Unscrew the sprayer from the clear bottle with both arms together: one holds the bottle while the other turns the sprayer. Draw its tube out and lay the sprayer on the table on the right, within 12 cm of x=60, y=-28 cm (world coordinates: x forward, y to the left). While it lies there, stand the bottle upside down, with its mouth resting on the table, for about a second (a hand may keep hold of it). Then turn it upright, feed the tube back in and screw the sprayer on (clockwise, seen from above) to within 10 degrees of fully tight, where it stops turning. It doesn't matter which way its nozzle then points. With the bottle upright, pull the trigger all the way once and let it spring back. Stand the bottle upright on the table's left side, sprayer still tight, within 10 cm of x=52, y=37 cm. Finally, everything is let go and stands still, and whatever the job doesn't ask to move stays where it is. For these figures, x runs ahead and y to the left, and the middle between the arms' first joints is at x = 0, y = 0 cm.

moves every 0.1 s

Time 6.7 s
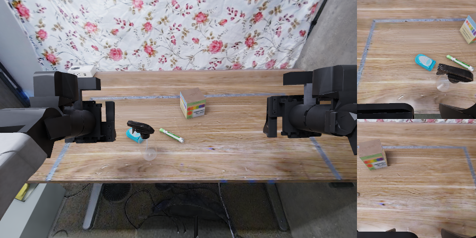C545 R566598335499566575600499502073 L440601333497570572600502502073

R485503499502496498471 L494498498500499500500
R470505497505492495471 L489496496500497500500
R458509496507489493482 L484494494500497500500
R469513495505493494500 L486495494
R475516496504495494500 L487496492499498500500
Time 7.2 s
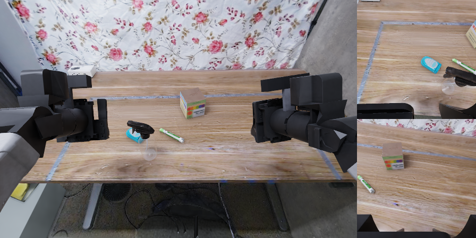C545 R552598334491561579599494516044 L435599333493568573600503507073

R475516498506496493500 L489498490498499500500
R467517497507494493500 L486498488497498500500
R473514497506495494500 L490500489496499499500
R475513499507497495500 L490500487496499499500
R473512500508498495500 L490502486495500499500
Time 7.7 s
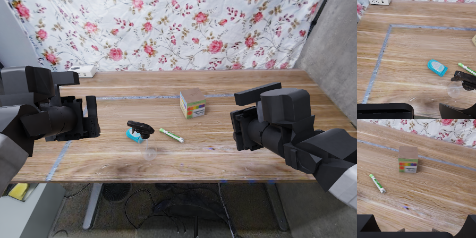C545 R539601333485554583596487526043 L430596332489566574599503512073

R466515498509497495500 L487502484495499499500
R473514498507498496500 L491503486495500499500
R475515500507499497500 L492502486495500499500
R473517502508500497500 L491502486495500498500
R466521501508499497500 L488501485495499498500
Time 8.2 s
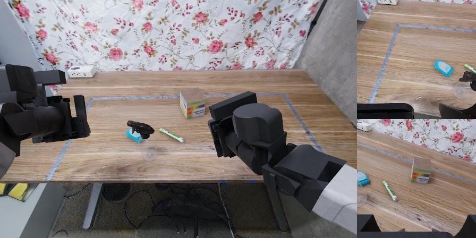C545 R524601332478544587593481532043 L423594330486566574599503516073

R472523500505499497500 L491503486495500498500
R474522501505501497500 L493504486494500498500
R472519501507502499500 L493504486494500498500
R464521500508502499500 L489503485495499498500
R472522499506502498500 L492505487495500498500
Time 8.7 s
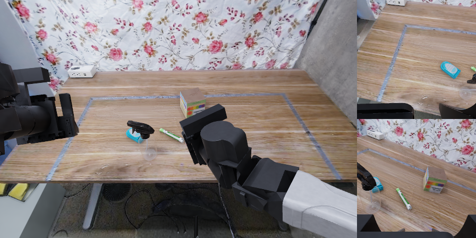C545 R508605331473535590591478536043 L417591328482566573598503521073

R474521500506504499500 L493506487494500498500
R473519501507505501500 L493504487494500498500
R466521500508505501500 L489502486495499497500
R473521498505504500500 L492505488494500497500
R474518500506506501500 L498510490494501497500
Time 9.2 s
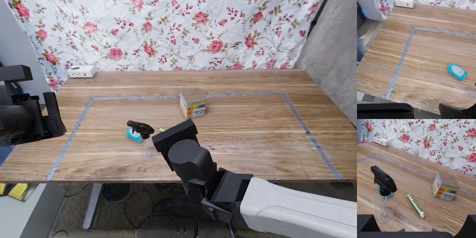C545 R494609331473528592591476534043 L412588326479565573597504525073

R472513501507507503500 L505513493493503497500
R463513501508507505500 L506514494493503496500
R469509500507506504500 L505514493493502496500
R470505502507508506500 L505514494493502496500
R469504502508510508500 L504512495494502497500
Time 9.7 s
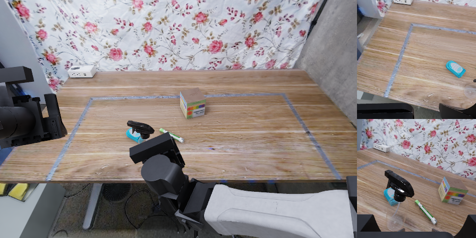C545 R481613330476519595593477528043 L413590324481567571597503523073

R461507502508511508500 L502509497496501498500
R471511499506509506500 L500505498
R473513499506512507500 L499502499
R474512501506515508500
R469512501506516509500
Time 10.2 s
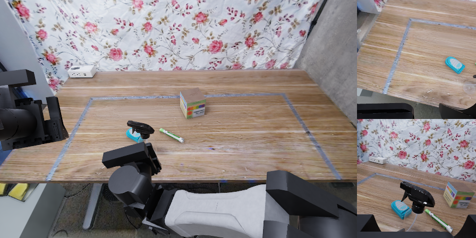C545 R466615331485508598597483516043 L413591324482570570597502523073

R479513498504512507500
R491515500504516507500
R497516504505521509500
R500516510504521508500
R505517510502518505500
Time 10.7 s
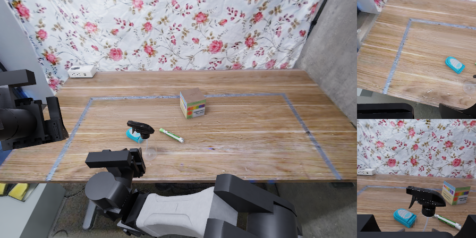C545 R459616333502501600600494498043 L413591324482570570597502523073

R511514510501515502500
R510511510501512502500
R509513510500510501500
R510516512500510499500
R510518513499509498500
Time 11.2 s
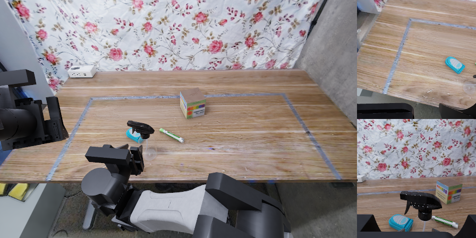C545 R460615336512499599599500488043 L413591324482570570597502523073

R509519512499509498500
R509519509499507497500
R507518506499506497500
R506518503498504496500
R506517502498504496500
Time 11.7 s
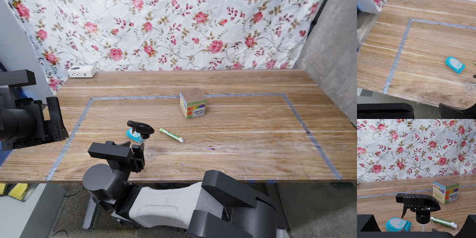C545 R461615338516499599599502484043 L413591324483570570597502523073

R506517502498503496500
R506518502498503495500
R505517502498503496500
R504514502498502496500
R502507501499501497500
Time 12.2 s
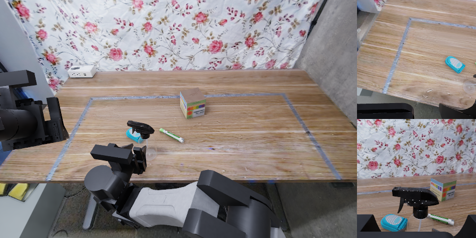C545 R463620339519500598598499481043 L413592324483570569597502523073

hold
hold
hold
R501500507500502500500
R502501515500504500500
R504502520500506500500
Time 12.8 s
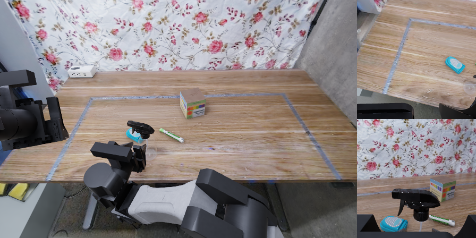C545 R462619341521499598598500479043 L413592324482570570597502523073

R506504520499507498500
R506505513499505498500
R504504509499504498500
R503504507499503498500
R502503508499503499500
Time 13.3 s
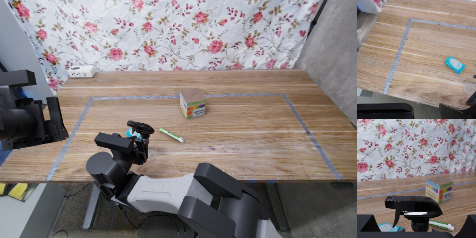C545 R464620347528499596596499472043 L413592324482569570597502523073

R503503506
R504503506
R503504506
R503503508
R502503508
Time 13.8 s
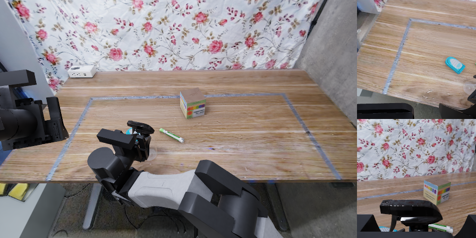C545 R466620350530500595595498470043 L413592324482569570597502523073

R501503506
R498503504
R496503501
R496503501
R496503500
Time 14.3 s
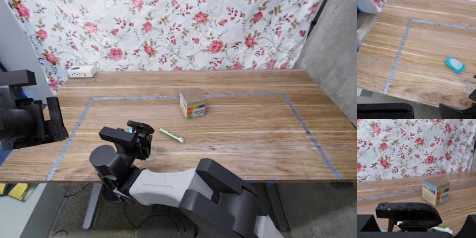C545 R467620351531500595595498469043 L413592324482569570597502523073

R496502500
R497502500
R497502500
R497501500
R498501500
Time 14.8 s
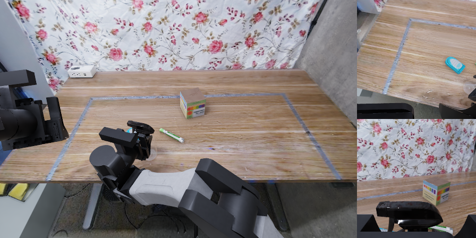C545 R466620351531500595595498469043 L413592324482569570597502523073

hold
hold
hold
hold
R500500500500500500460
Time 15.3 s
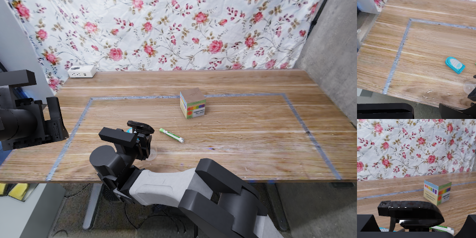C545 R466620351530500595595498470036 L413592324482569570597502523073

R500500500500500500460
R500500500500500500470
R500500500501501500473
R501500499500501500473
R500500500501500500473
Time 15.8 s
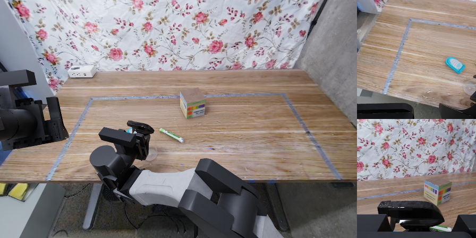C545 R466620351530500595595498470028 L413592324482569570597502523073

hold
hold
hold
hold
R505489498500498500490
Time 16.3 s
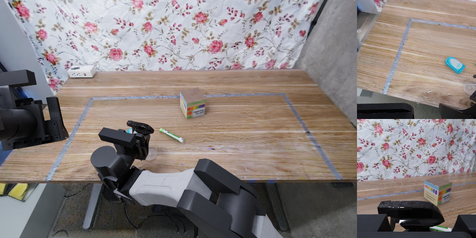C545 R466620351530499595595498470028 L413592324482569570597502523073

R509477498500495500490
R517477496500489500490 L513508501503504499500
R524477495500485500490 L527516502506509499500
R526476497501484502490 L535518501509512498500
R525477500501482505490 L542511505513515498500
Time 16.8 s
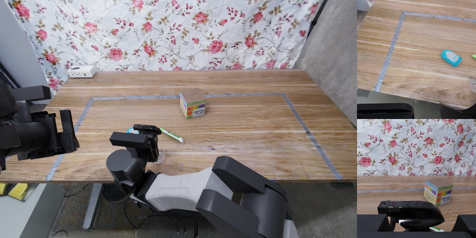C545 R473620348517501599598492483028 L419600322488570571599501516073

R523477500502480506490 L542505510516516498500
R520477499502480507490 L540503511516515497500
R518477498503479507490 L541505511516516496500
R517477497503478508490 L542506511516516495500
R516477496503479508490 L540505511515516495500
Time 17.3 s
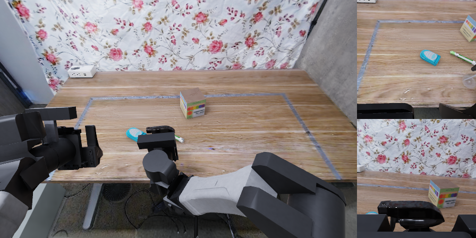C545 R484620347495504600600492506028 L433609322503560580600497498073

R518477496503479507490 L542504511514517495500
R518477495503477507490 L542504511515517495500
R515477494503479507490 L540502509514516495500
R516477493503478507490 L541504508514517494500
R515477491503476507490 L542503509515517494500
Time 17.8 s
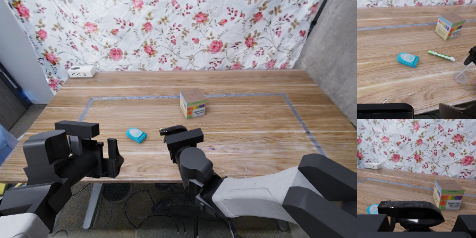C545 R494620346473505596596495527028 L447617324521551583597494478073

R514479490503478506490 L539501509514516494500
R515479490503477507490 L541501508513517493500
R514479488503475507490 L543500509514518493500
R513481487503477506490 L540500508513517493500
R514481486503477505490 L542506507512518493500
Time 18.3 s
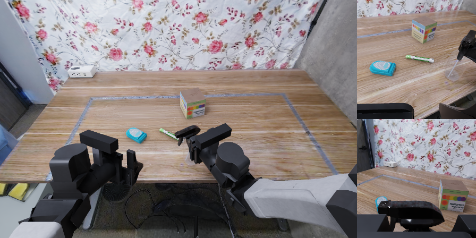C545 R505619345453506588588498548028 L460623325540540582591493459073

R513481484503475505490 L543506508512518493500
R512482484503477505490 L540503507512517493500
R515484484503476504490 L542502507512517493500
R514485481503474504490 L543500508514518492500
R512486481503475504490 L541498508513517493500
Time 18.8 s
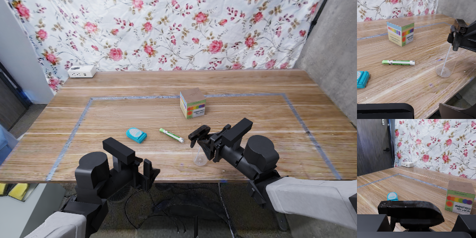C545 R515619344434505575575501566028 L474632326558532575581492441073

R504485482503481503490 L542499507513518492500
R494484482503486503490 L545496508515518492500
R491485484503490503490 L542495507514517492500
R494485488503494503490 L543494506514518492500
R497485491503497503490 L542489507515517491500
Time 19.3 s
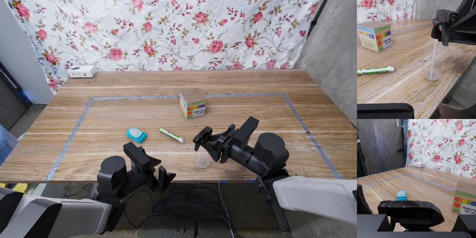C545 R515618341426504567567501574028 L487639327572523565568493427073

R498485492503498502490 L542490508514517491500
R499487494503499502490 L539484511514516491500
R499493496 L533477516515513492500
R499501498 L528476516513511492500
R499504499 L525481511510510494500
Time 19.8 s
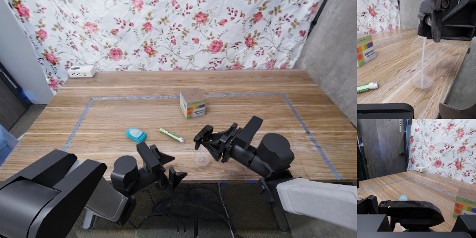C545 R515614340425500566566500575028 L498640331582512556557497418073

R499502500 L522487507507509495500
R499502500 L520490505505508496500
L519492505505508496500
R500502500 L518493505504507496500
R500502501 L518494505504507497500
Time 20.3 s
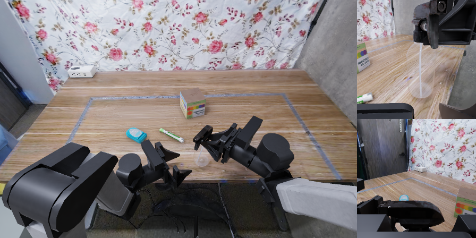C545 R515614339424500565565500576028 L502639333585507552552499415073

R501502501 L516493503503507497500
R501502501 L513492503503506497500
R501502501 L511493502502505498500
L510495501501504498500
R501502501 L509495501501504498500
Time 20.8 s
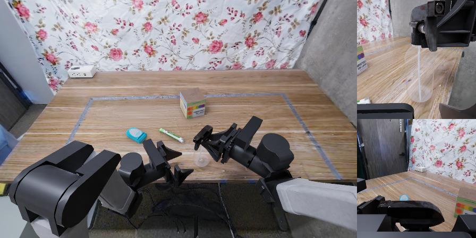C545 R515614339424500565565500576028 L503639333586506550550500414073

L509495501501504498500
L508496500501503498500
L505498499
L503499499
hold
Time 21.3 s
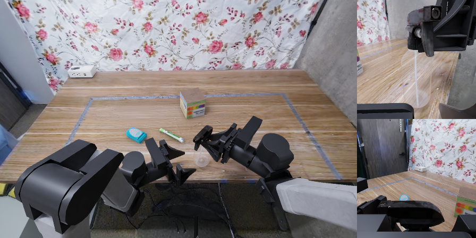C545 R515614339424501565565500576028 L506638333588504548548500412073

hold
hold
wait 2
L506501511500496500500
L512501519500492501500
L512501520499491501500
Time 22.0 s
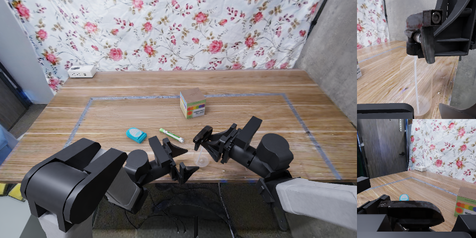C545 R515615339424501565565501576028 L509636335588501548548502412073

L511504518498492501500
L507510514496494502500
L508514512494495503500
L506514508494496503500
L505514505494498503500
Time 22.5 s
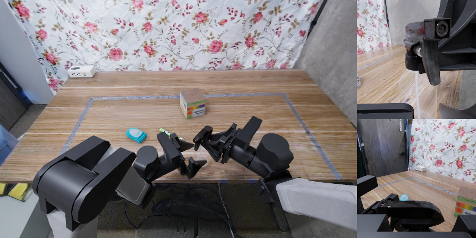C545 R515615339424501565565501576028 L515634339587499549549504413073

L504515503494499503500
L504515502494499503500
L505514500494500503500
L506513499494501503500
L503513500494500503500
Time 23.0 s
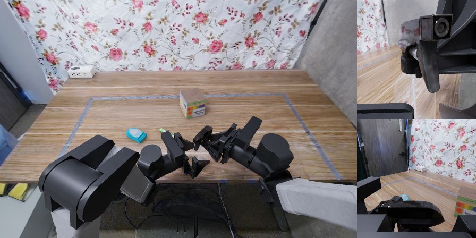C545 R515615339424501565565501576028 L518634339588499547547504412073

L501514500494500503500
L499514500494499503500
L498514500494499503500
L498513500494499503500
L498513500494499503500
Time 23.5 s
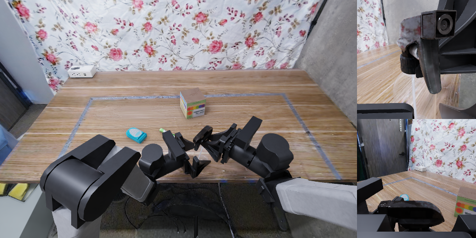C545 R515615339424501565565501576028 L518635339588501547547503412073

L498511500495499502500
L498508500497499502500
L499505500
L499502501
hold
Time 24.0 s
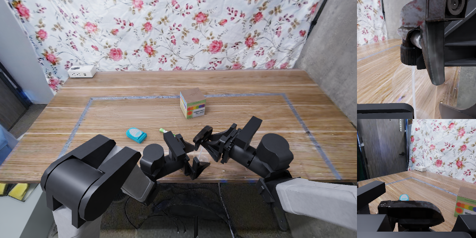C545 R515615339424501565565501576028 L518638339588504547547500412073

hold
hold
L499499501501500500460
L500499501501500500460
L500499500501500500460
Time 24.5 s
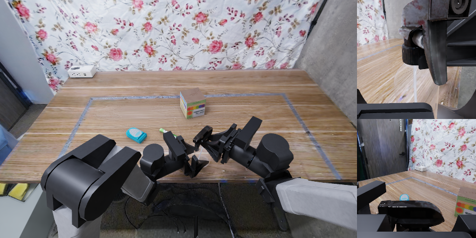C545 R515615339424501565565501576028 L518638339588505548548500412057

L500498500501500500460
L500498500501500500460
L500498500501500500460
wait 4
R500499500500497500490 L500499500500503499490
R500499500500495500490 L500499499500505500490
R498499499500491500490 L501498499500508499490
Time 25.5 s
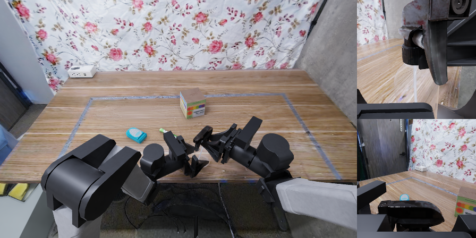C545 R515615339424501565565501576028 L518638339588505547547500412056

R498499499500488500490 L502498497500512499490
R497498499499485500490 L502498497501515499490
R496498498499483500490 L502497496501518499490
R496498497499481500490 L502497495501520499490
R496499495499479500490 L501499493500521500490
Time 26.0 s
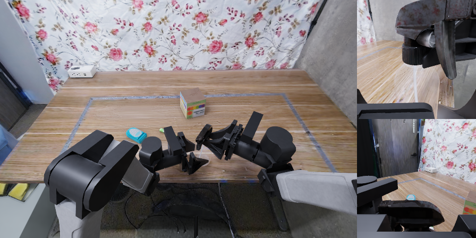C545 R515614340415499553553500585028 L519638340594504533533500406056

R495500494498477500490 L501500491499523500490
R495500493498476500490 L501500490499524500490
R495500492498475499490 L501500490500525500490
R496500490498474499490 L501500488500526500490
R496501489497474499490 L501501487500526500490
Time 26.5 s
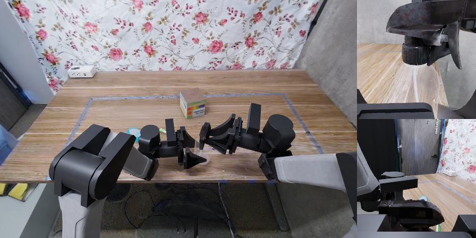C545 R515613341405498531531498595028 L519637341599503510510500400056

R496502489496474499490 L500502487499526500490
R497504488495475499490 L499504487499524500490
R497504488495476499490 L499504487498523501490
R498503489494482499490 L499504487498517501490
R498502491494488499490 L499503488498512500490
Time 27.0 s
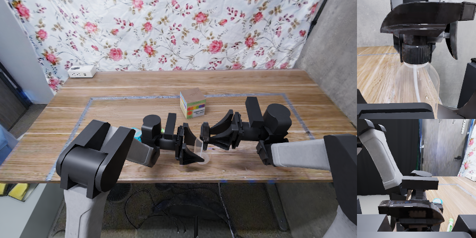C545 R515613340400499509509497600028 L518637340599503488488501401056

R498501491494493499490 L499503489498508500490
R499500494494495499490 L499503492498506500490
R499494496496497500490 L499502495499504500490
R499487497497497500490 L500500496500503500490
R500472498497497500490 L500500498
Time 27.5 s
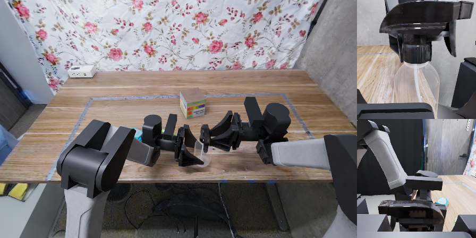C545 R515613339400499505505500600028 L518637338599502483483499401056

R500459499
R501445501
R502439502
R503445501
R503452501495499499490
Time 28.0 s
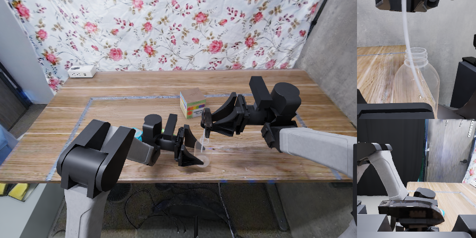C545 R515596341400499503503496600028 L518637338598502481481500402056

R503459501493499499490
R504462501494499499490
R504467499495500500490
R504470496497500500490
R504472495
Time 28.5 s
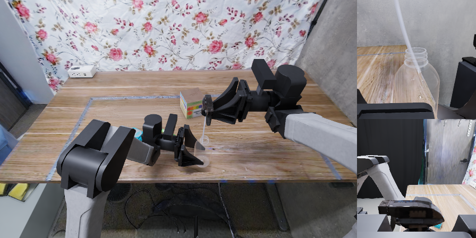C545 R515588343400499503503500600028 L518637338598502481481500402056

R504471495
R504471494
R504472494
R504474493
R504474493
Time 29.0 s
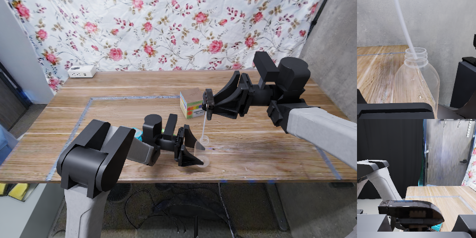C545 R515583344400499503503500600028 L518637338598502481481500402056

R504475493
R504477493
R504480492
R504482492
R503483492
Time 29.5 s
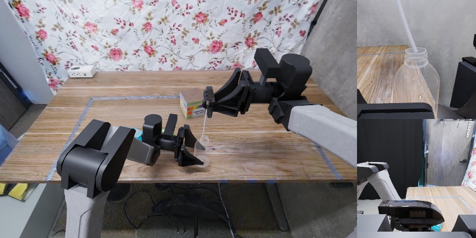C545 R515582344400499504504501600028 L518637338598502481481500402056

R503482492
R503482492
R503484493
R502489495
R501498498
